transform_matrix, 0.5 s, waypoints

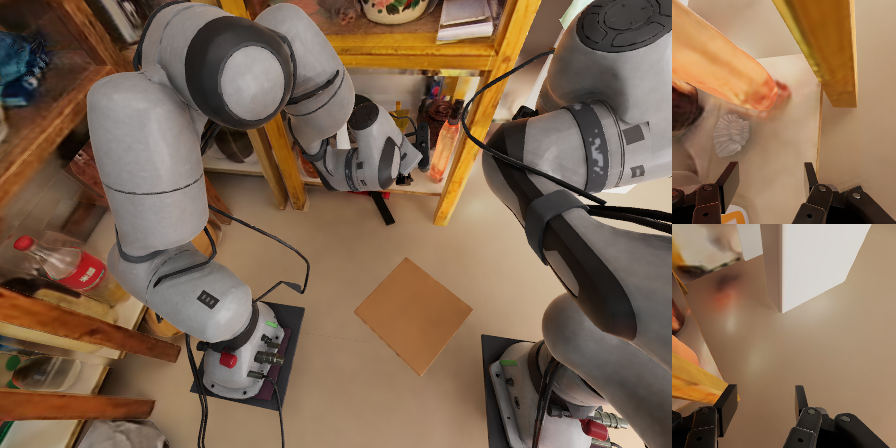R 364 -270 340, 46 -30 -84, -54 -84 1, 52. L 516 -36 73, 37 -35 -86, -93 -9 -36, 59. Camera -122 18 783, 50 16 -85, 17 -98 -9
right matrix: 0.710 -0.536 0.456 0.364 -0.447 -0.844 -0.296 -0.270 0.544 0.007 -0.839 0.340; gripper: 0.052
left matrix: -0.052 -0.928 0.370 0.516 -0.932 -0.087 -0.351 -0.036 0.358 -0.363 -0.860 0.073; gripper: 0.059

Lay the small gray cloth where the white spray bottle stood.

right matrix: 0.710 -0.537 0.455 0.364 -0.448 -0.844 -0.296 -0.270 0.543 0.007 -0.840 0.340; gripper: 0.051
left matrix: -0.019 -0.935 0.355 0.504 -0.932 -0.112 -0.344 -0.030 0.361 -0.338 -0.869 0.079
